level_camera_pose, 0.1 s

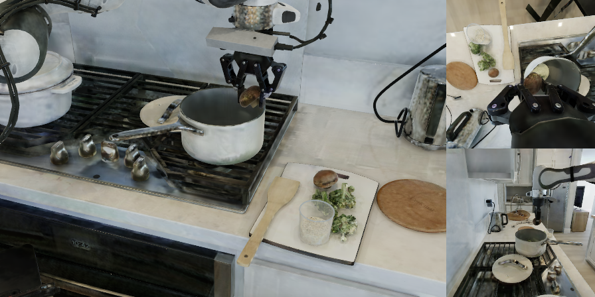R 61 515 1027, 0 100 -1, -90 0 43, 43. Camera 724, 0 53 85, 100 0 0
R515629507500600499410500543043

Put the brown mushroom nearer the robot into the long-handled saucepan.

R509630513500600500412500547043
